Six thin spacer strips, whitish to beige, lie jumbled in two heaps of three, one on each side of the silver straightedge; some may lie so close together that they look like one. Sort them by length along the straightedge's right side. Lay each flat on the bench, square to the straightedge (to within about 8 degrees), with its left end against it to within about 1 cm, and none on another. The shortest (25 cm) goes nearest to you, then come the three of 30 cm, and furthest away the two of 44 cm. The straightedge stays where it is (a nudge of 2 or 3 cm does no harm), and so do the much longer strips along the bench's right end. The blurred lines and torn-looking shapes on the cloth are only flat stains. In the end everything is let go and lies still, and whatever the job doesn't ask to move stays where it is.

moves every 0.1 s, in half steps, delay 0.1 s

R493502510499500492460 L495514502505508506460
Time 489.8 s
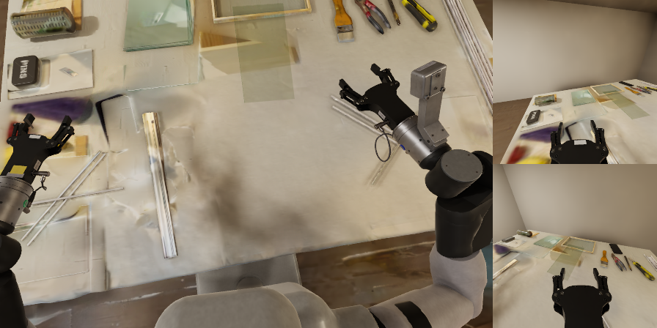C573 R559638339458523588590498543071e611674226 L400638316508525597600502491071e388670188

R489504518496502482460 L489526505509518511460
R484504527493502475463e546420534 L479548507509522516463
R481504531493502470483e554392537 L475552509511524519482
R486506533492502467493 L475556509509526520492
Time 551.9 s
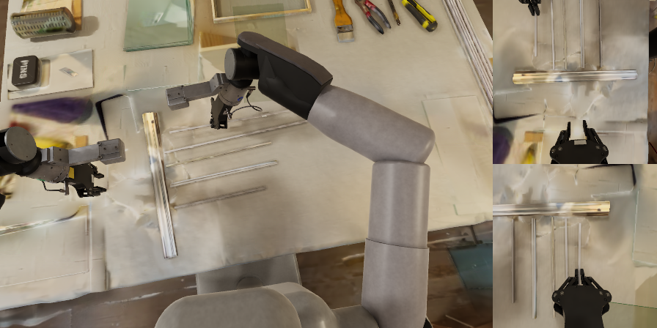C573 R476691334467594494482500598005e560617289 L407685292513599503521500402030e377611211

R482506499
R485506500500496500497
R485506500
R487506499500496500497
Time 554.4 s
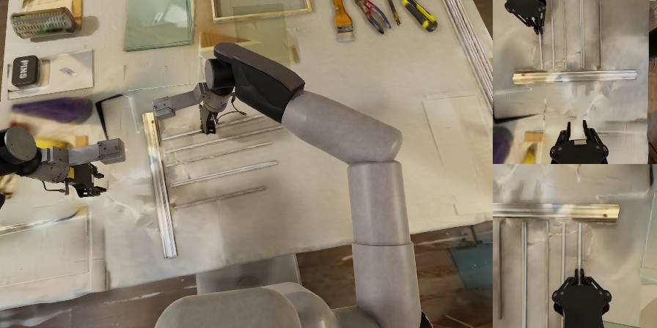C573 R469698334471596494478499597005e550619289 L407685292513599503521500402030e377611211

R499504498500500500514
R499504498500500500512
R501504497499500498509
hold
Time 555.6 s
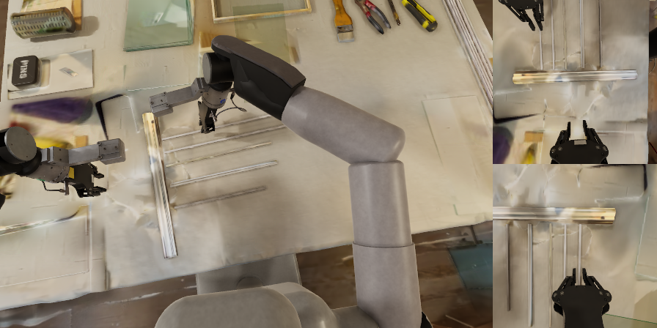C573 R469692334472596494478500597018e550616289 L407685292513599503521500402030e377611211

R507454501501500502511
R507448501
R506444504e500462489
R506442504e497460488
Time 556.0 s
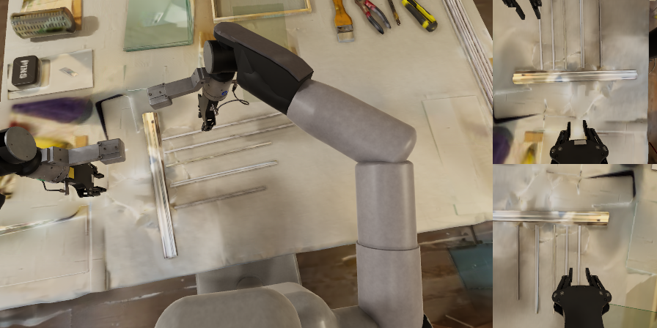C573 R470684334471596493478500597032e551611288 L407685292513599503521500402030e377611211

R507464506
R501486502
hold
hold
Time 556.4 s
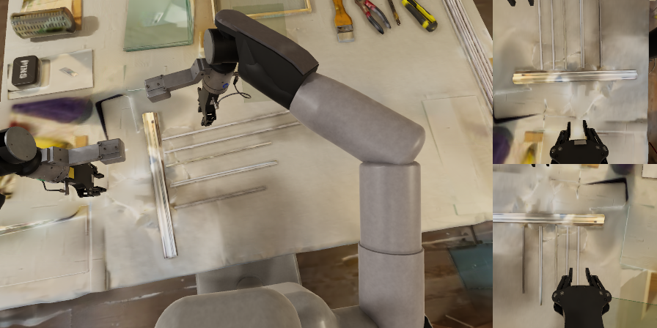C573 R471678334471596494478499598032e551607286 L407685292513599503521500402030e377611211

hold
hold
hold
hold
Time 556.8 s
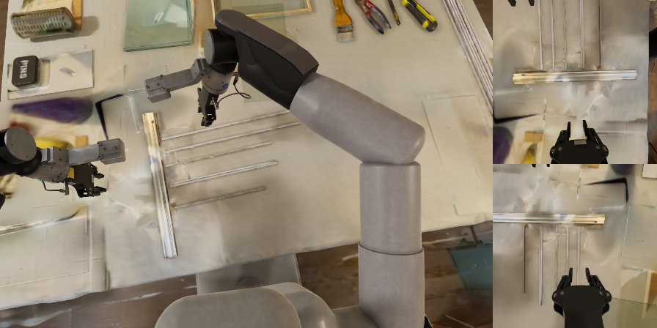C573 R471678334471596494478500597032e551607286 L407685292513599503521500402030e377611211

hold
hold
hold
hold
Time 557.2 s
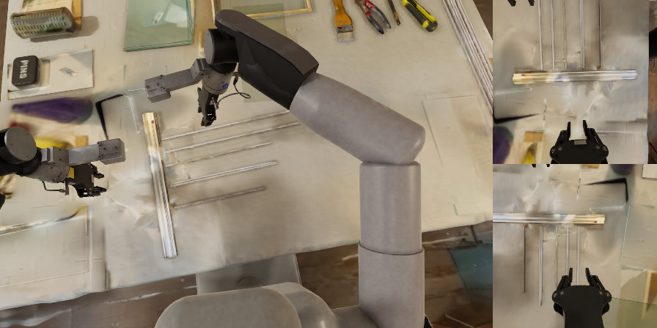C573 R471678334471596494478499597032e551607286 L407685292513599503521500402030e377611211

hold
hold
hold
hold
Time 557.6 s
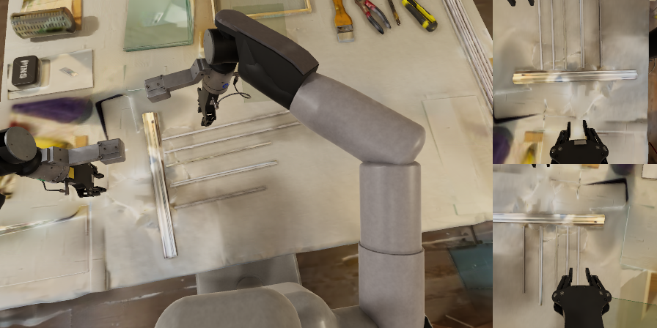C573 R471678334471596494478499597032e551607286 L407685292513599503521500402030e377611211

done
